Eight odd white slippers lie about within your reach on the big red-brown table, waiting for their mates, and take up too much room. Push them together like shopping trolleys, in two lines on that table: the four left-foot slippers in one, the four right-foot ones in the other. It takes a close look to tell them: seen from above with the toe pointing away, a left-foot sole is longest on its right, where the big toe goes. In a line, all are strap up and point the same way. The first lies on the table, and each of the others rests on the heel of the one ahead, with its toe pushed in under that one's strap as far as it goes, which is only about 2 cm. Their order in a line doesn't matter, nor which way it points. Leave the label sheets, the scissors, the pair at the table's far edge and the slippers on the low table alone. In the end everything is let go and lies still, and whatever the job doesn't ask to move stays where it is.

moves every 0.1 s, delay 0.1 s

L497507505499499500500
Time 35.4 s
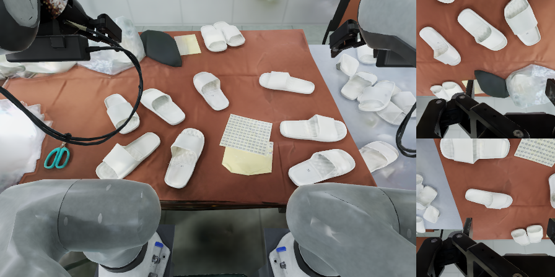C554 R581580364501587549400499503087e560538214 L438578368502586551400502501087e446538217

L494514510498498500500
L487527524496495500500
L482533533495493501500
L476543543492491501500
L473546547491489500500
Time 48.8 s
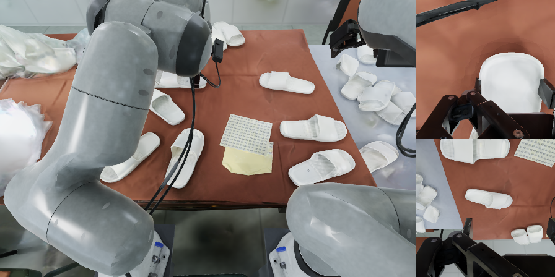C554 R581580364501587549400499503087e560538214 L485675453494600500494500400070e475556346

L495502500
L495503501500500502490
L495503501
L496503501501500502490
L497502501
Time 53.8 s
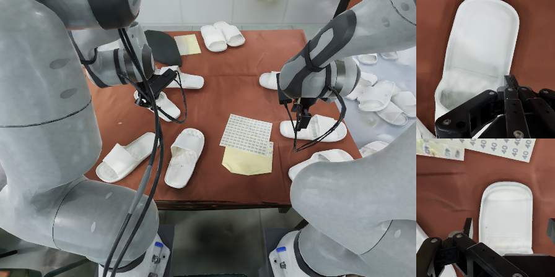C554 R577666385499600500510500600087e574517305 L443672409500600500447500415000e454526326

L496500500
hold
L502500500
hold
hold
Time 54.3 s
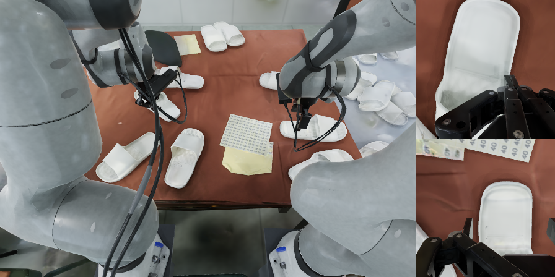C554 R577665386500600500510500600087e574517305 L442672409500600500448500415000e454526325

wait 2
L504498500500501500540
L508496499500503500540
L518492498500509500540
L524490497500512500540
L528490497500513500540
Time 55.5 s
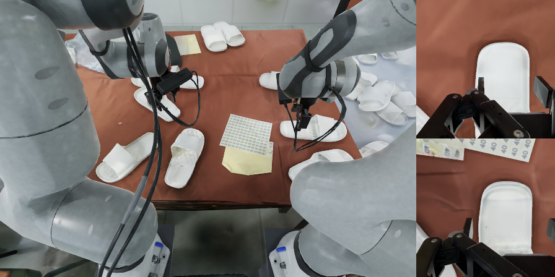C554 R577665386500600500510500600087e574517305 L457666408500600499428500430072e457523321

L500500500500500500515
L500500500500500500506
hold
hold
L501509500
L501518500
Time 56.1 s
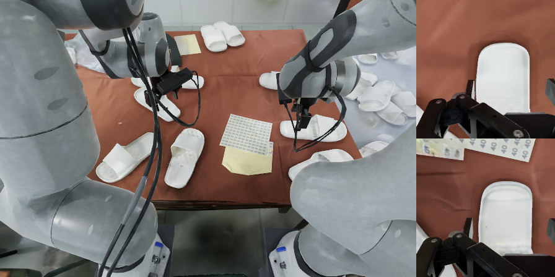C554 R577665386500600500510500600087e574517305 L457666408500600499428500431087e457524322

L501525500
L501524501
L501517502
L501513502
L500508502
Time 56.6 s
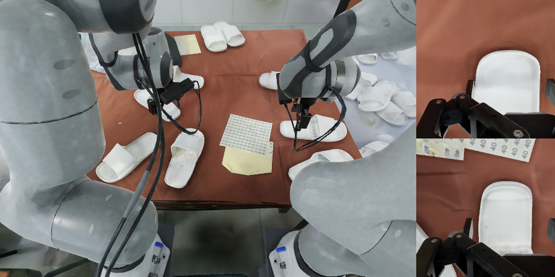C554 R577665386500600500510500600087e574517305 L458677408500600499428499430087e458528327

L500505501
L500501501500500500460
L501499501500500500460
L500498501500500500460
L500498500500500500460
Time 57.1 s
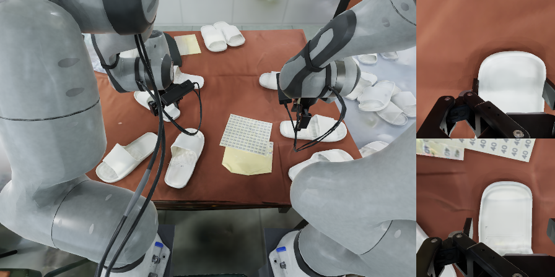C554 R577665386500600500510500600087e574517305 L458678408500600500428500430073e458528328

L495490500499498500460
L491481501499497500460
L478481504500492500460
L469490506500488500490
L458499507500485500490
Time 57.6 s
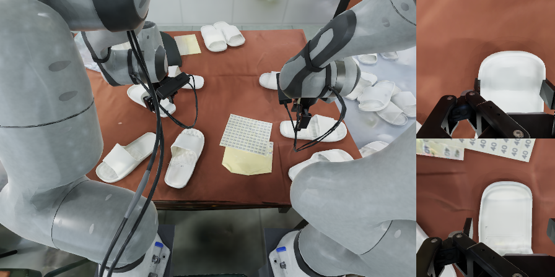C554 R577665386500600500510500600087e574517305 L450672409500600500437500422072e456526326

L455499510500482500490
L459496509499484500490
L465495507499487500490
L479495506500491500490
L487495504500495500490
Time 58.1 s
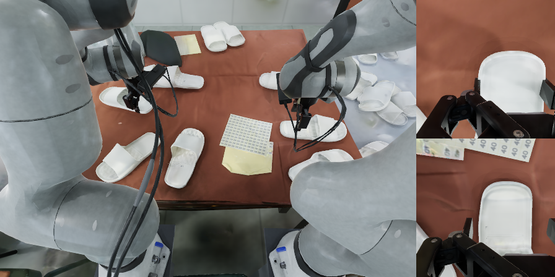C554 R577665386500600500510500600087e574517305 L430670413500600499459500409072e451528328

L496498501
L498499501
hold
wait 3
R500509501 L500506501500500501490
R500519502 L499513501
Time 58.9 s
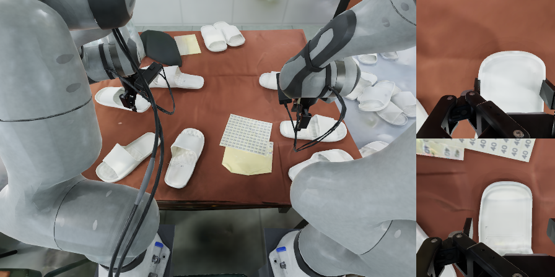C554 R578666385500600500510500600087e575518307 L429671413500600499461499408072e451528329

R499527503 L499516501
R500527504 L499514501
R500519503 L500509501
R500515502 L500508501
R501509501 L501505501500500500515
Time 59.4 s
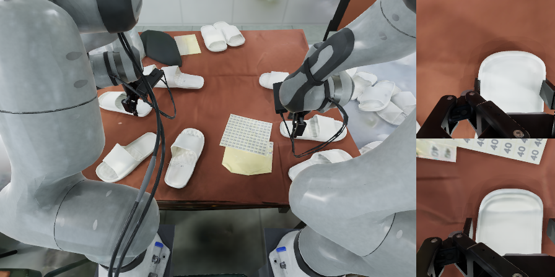C554 R577677386500600500510500600087e579522315 L428677413499600499461499408072e451531332

R501506501 L501503501500500500515
R500502501501500500460 L498491497500504500515
R500500502500500500460 L495481492500508500510
R500499500500500500460 L488474480500517500500
R500499500500500500460 L483475471500525500500
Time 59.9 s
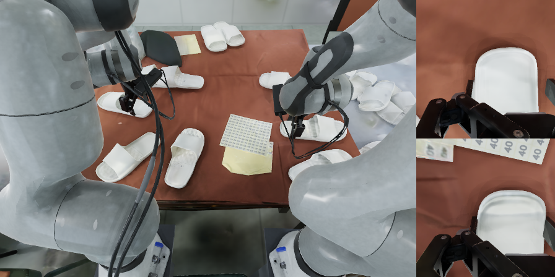C554 R577678386500600501510499600072e579523315 L427671410499600499448499414087e449527326

R493487501500496500460 L478471461500532500500
R486474502500491500460 L476464458500538500500
R470460504499479500460 L475456455500540499500
R458456505499470500490 L474455455499540499500
R442457507499462501490 L475457456499539500500
